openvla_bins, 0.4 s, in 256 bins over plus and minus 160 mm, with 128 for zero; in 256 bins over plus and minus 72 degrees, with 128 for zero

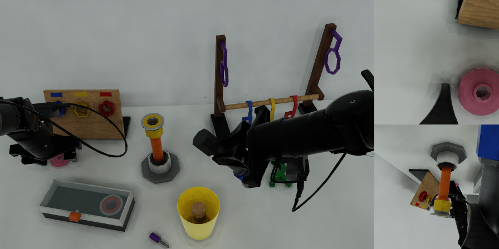R 63 50 548, -70 25 67, -25 78 -57, 22. L -299 78 734, 0 43 90, 99 -11 5, 63. Camera 579, -4 -70 -71

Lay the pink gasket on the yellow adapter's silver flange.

128 128 128 128 128 128 0 128 129 130 128 127 128 99
